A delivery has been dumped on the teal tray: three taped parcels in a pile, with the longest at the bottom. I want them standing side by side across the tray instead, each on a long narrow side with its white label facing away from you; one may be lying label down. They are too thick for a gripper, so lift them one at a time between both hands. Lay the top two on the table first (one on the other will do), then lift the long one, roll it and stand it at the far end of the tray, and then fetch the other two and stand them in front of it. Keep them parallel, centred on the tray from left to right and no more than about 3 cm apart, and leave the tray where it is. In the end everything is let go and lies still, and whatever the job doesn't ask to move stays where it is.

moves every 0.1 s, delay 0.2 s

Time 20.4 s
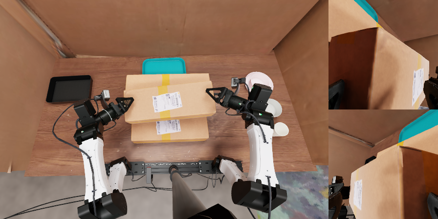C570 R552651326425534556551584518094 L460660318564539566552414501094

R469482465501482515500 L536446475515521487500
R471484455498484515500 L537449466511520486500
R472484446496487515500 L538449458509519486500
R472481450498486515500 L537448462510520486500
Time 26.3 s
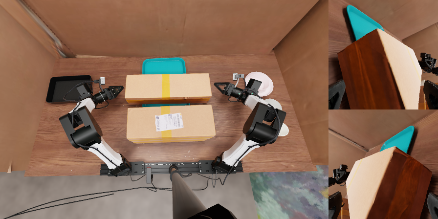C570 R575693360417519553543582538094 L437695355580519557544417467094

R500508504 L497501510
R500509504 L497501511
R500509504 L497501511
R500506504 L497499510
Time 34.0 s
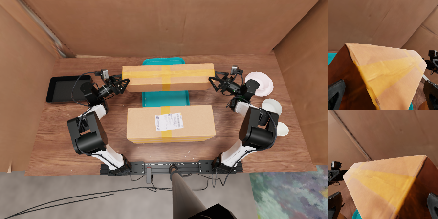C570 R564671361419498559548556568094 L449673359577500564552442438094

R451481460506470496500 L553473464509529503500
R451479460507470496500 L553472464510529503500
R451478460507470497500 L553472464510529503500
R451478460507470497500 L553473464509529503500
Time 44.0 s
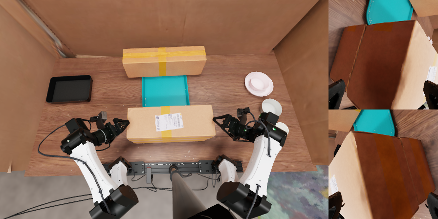C570 R565674296439565545563574477094 L452674292557566549562426528094

hold
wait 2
R485500499500499501500 L514501500500501498500
R471501499500498502500 L529501500500502497500
R464500499 L535500500500501497500
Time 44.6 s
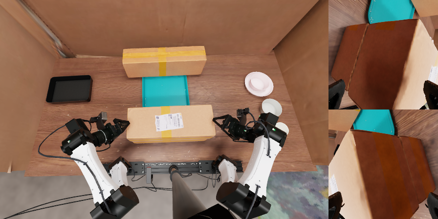C570 R564674296439565545563574477094 L453674292556566549561426528094

R466500498497501504500 L534499500498498496500
R469497491491501511500 L531496493493499488500
R471494484487499517500 L529493486488500481500
R468486482488496523500 L533486484489504475500
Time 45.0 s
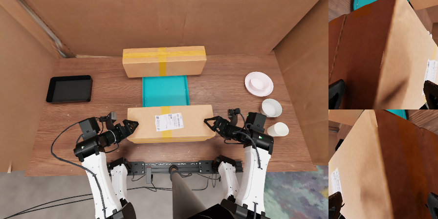C570 R554674295438564545564575484094 L463674292558565550564426522094

R461478479490492528500 L540479481492508470500
R462464484497491528500 L538464487499509470500
R463450490503491530500 L537450493505510470500
R463434496509489532500 L537434499511511469500
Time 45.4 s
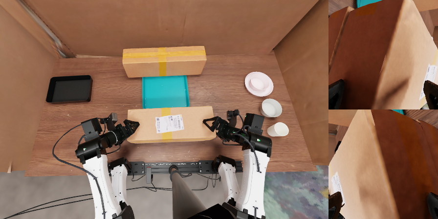C570 R553675294439565544563574477094 L464675291557566549561426529094

R462435497509489532500 L537436501512511469500
R462424502515487533500 L537425503517512468500
R462432499513487532500 L538434500515513469500
R461437496512487532500 L538439498514514470500
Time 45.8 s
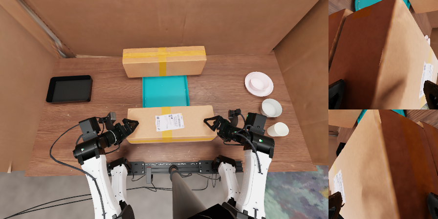C570 R554671294439565545562575477094 L463671291557565550560425529094

R461429499516485532500 L538432500517517470500
R461432497515484532500 L538435499516517470500
R461436494513484531500 L539438496515517471500
R461429495516482531500 L539432497518518471500
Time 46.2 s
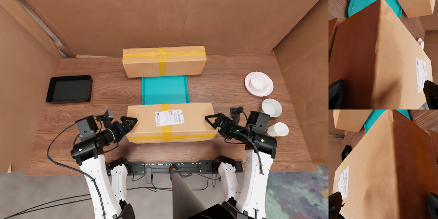C570 R554665297438560551560578482094 L463664295558560555558422524094

R461431495515482531500 L539434496517518472500
R461434492514481530500 L539438492515519472500
R461430494517479530500 L539434494517521473500
R461432493517479529500 L538435495517521473500
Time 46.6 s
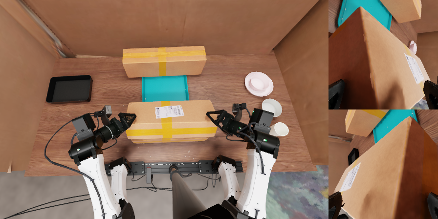C570 R554661300437556553559580486094 L463660298559555559557420518094

R460436488514479528500 L539439490515521474500
R461430490516477527500 L539434492518524475500
R461432490516477527500 L539436491518523475500
R460435486515477527500 L539439488516523476500
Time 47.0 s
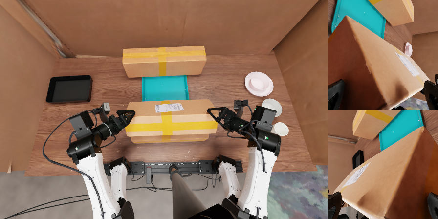C570 R554657304435551556557582492094 L462656301561550561555418512094

R460436493517475525500 L536441494517525477500
R460438492517475525500 L536442493517525478500
R459436498518472524500 L534438501520526479500
R460442491515472522500 L533442496518525481500
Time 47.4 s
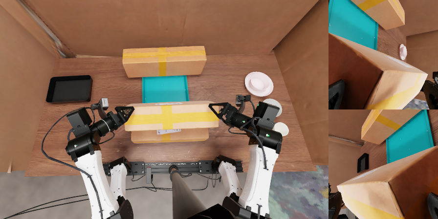C570 R554652309433544559555583501094 L462652305564544563554416505094

R457446498515469521500 L532446504519528481500
R456449505517467520500 L530452510519530481500
R456452501516468519500 L531454506517530482500
R455461499513467518500 L532461505516531483500
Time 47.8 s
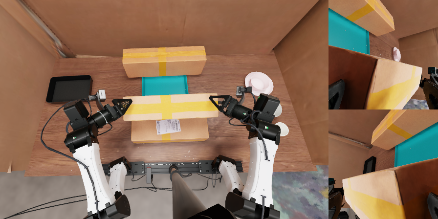C570 R553648318428535560552584514094 L461647314568534565551415492094

R454466501514465517500 L533461508520532484500
R454472494511465516500 L534462502519532485500
R455485492510465513500 L536476498516532486500
R454491492513466511500 L538483499518533489500
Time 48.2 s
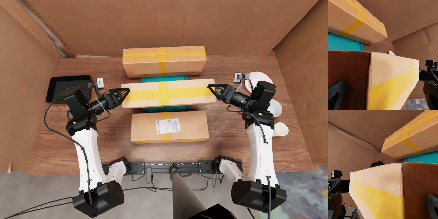C570 R551644331422523558547582532094 L458646326573524564549416477094

R454495489512466510500 L539489495516532490500
R456506487510468508500 L540503493513531492500
R456510487513469506500 L541509493514530494500
R455510486513470505500 L542509492514530495500
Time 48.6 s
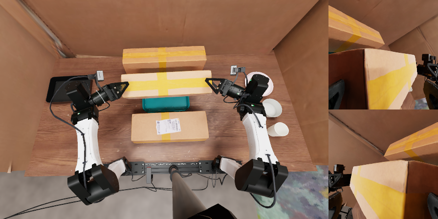C570 R550647341418514555544577547094 L457648336576515563548422460094

R456515487512471504500 L541514494514528496500
R456517488512472502500 L541515495513527498500
R456518488511473501500 L541517494510527499500
R457511482508474501500 L541511488508526499500
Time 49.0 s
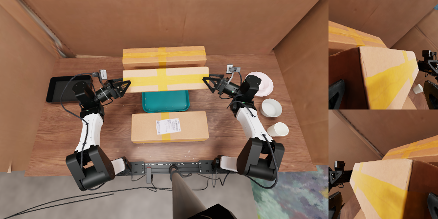C570 R550656350416504554543566562094 L456656345578505562549434444094

R456507480508475501500 L542506486509525499500
R456504480509475500500 L542504485509525500500
R456506481508475499500 L542506486507525500500
R456506481507475499500 L543507485506525500500
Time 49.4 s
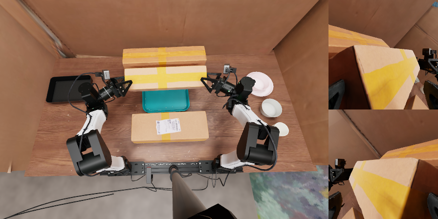C570 R549661354415501553543560567094 L456661350579502562550439438094

R456501479508476499500 L543504484507524501500
R456497478508476499500 L543503482505524501500
R456495478508476499500 L543502482505524501500
R455496479508476498500 L543502483506524502500
